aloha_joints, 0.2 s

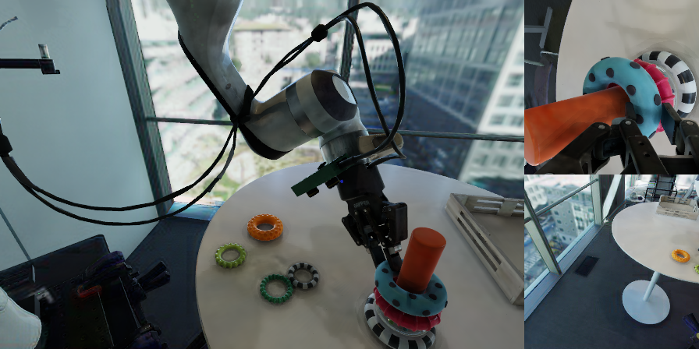R joints -4 31 -14 -109 -48 128 34, 554 -319 103, -18 -66 -73, 17 71 -68, 30. Camera 203 -437 432, 54 70 -47, 79 -61 0
[-0.077, 0.544, -0.244, -1.896, -0.845, 2.239, 0.586, 0.34]

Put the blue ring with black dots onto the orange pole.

[-0.091, 0.556, -0.237, -1.888, -0.854, 2.263, 0.602, 0.00]
